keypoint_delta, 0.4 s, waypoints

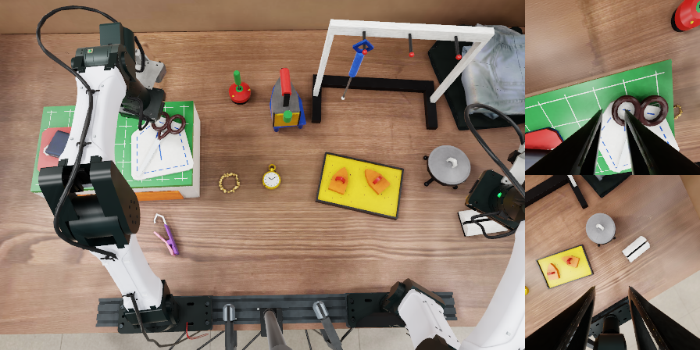R 406 663 174, 19 94 28, 85 -1 -53, 42. L -256 763 402, 3 99 15, 98 0 -22, 29. Camera 903, 0 95 32, 100 0 0

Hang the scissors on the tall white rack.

R499500500497499502504499497 L500512496497499497506501496
